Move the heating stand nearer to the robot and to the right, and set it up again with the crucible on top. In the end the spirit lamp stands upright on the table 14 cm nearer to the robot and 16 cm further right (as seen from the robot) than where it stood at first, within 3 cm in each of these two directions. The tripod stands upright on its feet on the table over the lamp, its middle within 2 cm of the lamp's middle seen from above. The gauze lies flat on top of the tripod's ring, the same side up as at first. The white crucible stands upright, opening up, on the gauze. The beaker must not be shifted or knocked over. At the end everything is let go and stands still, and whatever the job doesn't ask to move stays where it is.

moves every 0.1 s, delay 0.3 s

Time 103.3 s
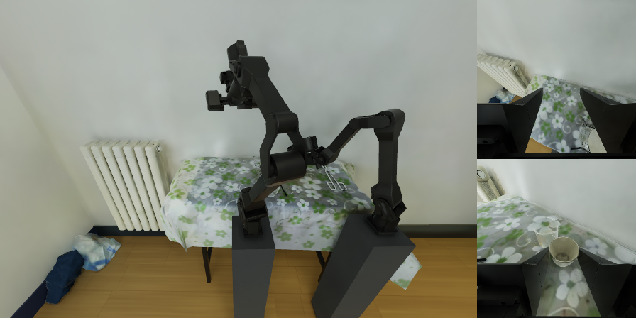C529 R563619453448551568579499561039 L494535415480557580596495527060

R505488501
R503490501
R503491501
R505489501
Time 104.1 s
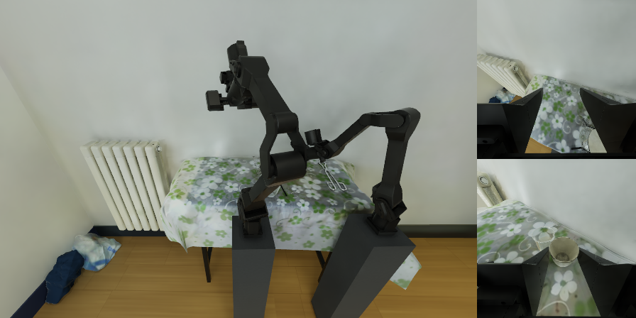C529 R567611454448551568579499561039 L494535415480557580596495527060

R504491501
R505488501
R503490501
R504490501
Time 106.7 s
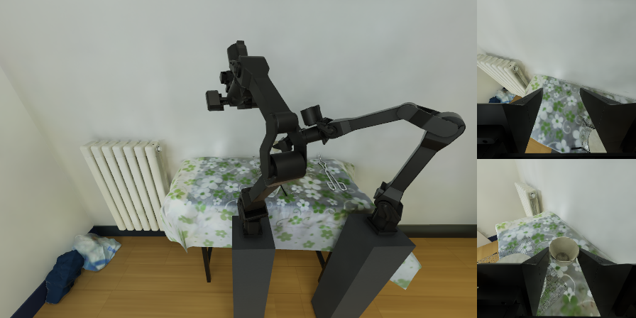C529 R542580422430551549557499582039 L494535415480557580596495527060

R496494485
R500498498
hold
hold
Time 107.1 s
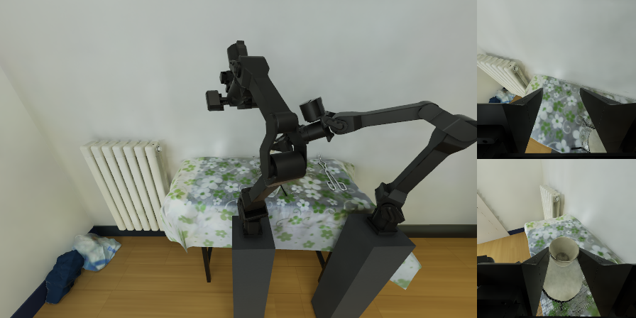C529 R536573407424551541547499588039 L494535415480557580596495527060

hold
R500506500
R500511500
R500509500
R500508501
R500509500
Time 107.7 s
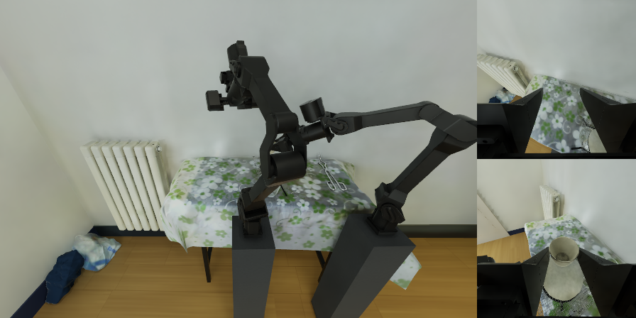C529 R536575407424551541547499588039 L494535415480557580596495527060

R500510500
R500509500
R500508500
R500509500
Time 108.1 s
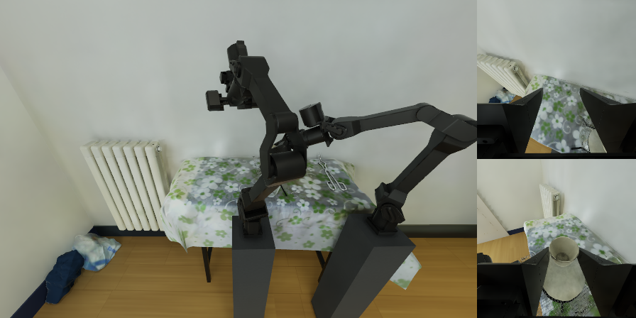C529 R537578407424551541547499588039 L494535415480557580596495527060

R500506500
R500505500
R500506500
R500506500
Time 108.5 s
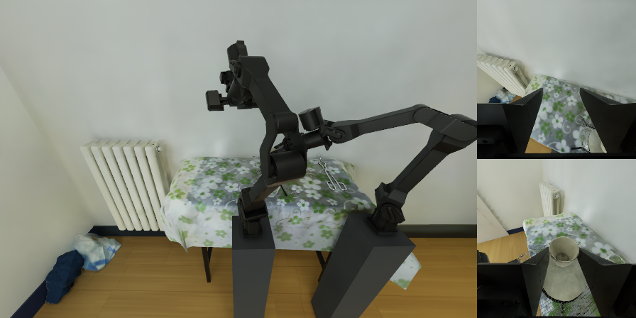C529 R537581407424551541547499588039 L494535415480557580596495527060

R500506500
R500505500
R499503500
R500503500
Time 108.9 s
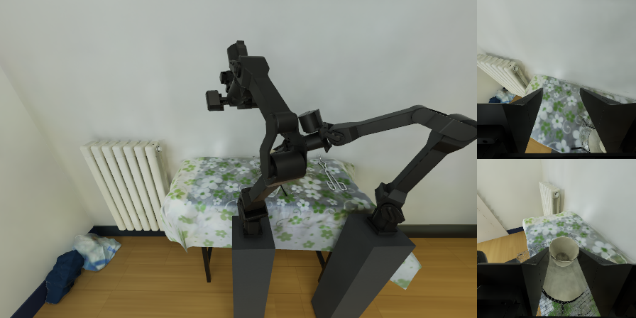C529 R537583407424551541547499588039 L494535415480557580596495527060

R500504500
R500506501
R500506500
R500505500
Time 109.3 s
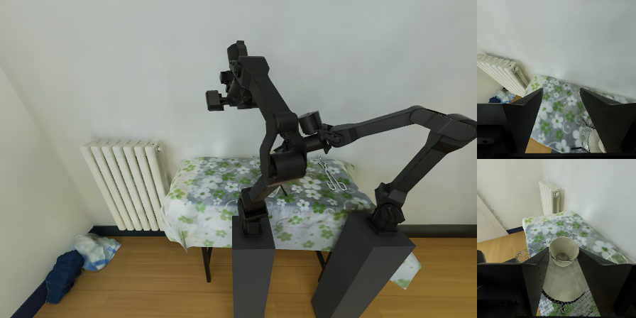C529 R537584407424551541547499588039 L494535415480557580596495527060

R500505500
R500505500
R500505501
R500504500
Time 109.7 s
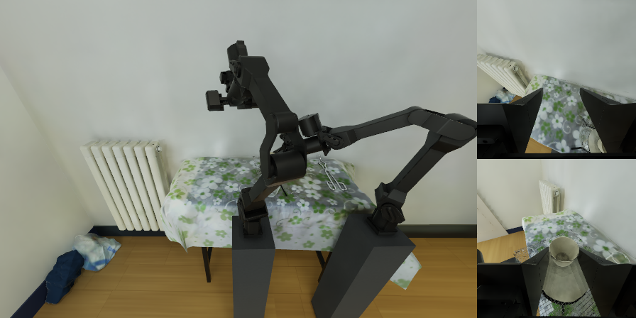C529 R537586407424551541547499588039 L494535415480557580596495527060

R500501500500500500531
R501502500500500500531
R500502500500500500520
R500501500
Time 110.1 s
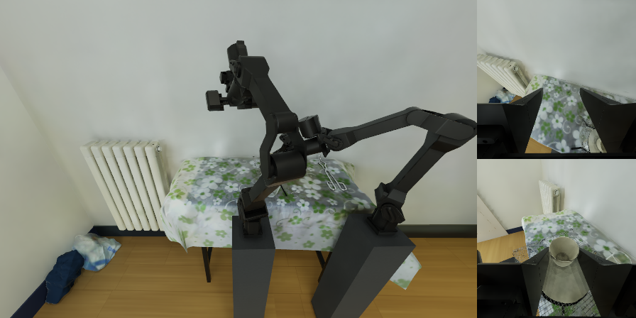C529 R536587407424550541547499588049 L494535415480557580596495527060

hold
hold
hold
hold
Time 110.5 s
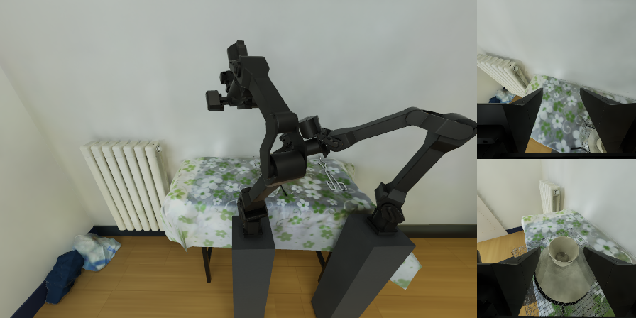C529 R537587407424551541547499588070 L494535415480557580596495527060

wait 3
R506490498
R521470491500500501500
R534455484501500502500
R532463485
R516483492
R504496498
hold
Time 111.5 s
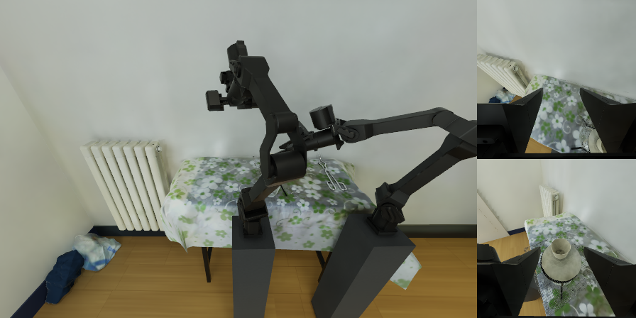C529 R547574402424549542548499588070 L494535415480557580596495527060

hold
hold
hold
hold
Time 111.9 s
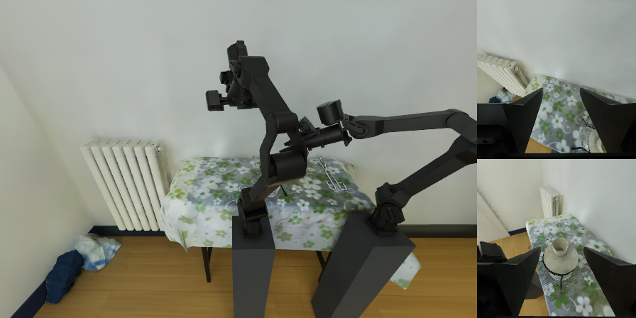C529 R548573402424549542548499588070 L494535415480557580596495527060

hold
hold
hold
hold
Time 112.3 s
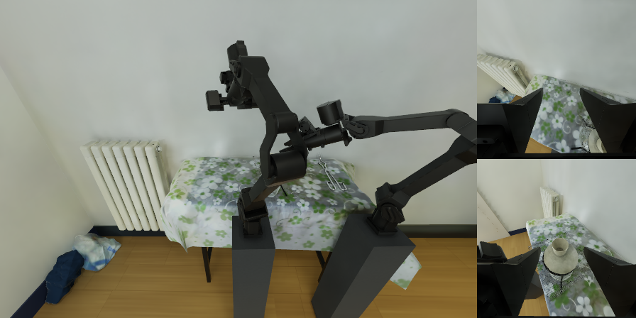C529 R547573402424549542548499588070 L494535415480557580596495527060

hold
hold
hold
hold
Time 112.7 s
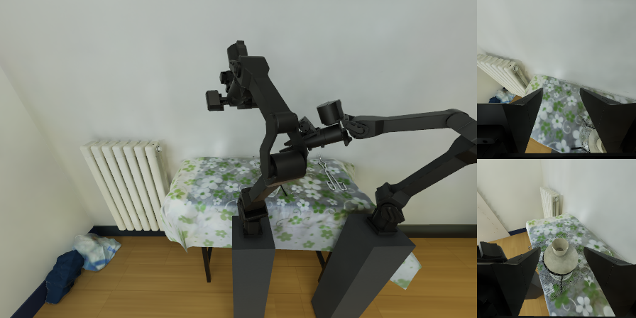C529 R547573402424549542548499588070 L494535415480557580596495527060

done
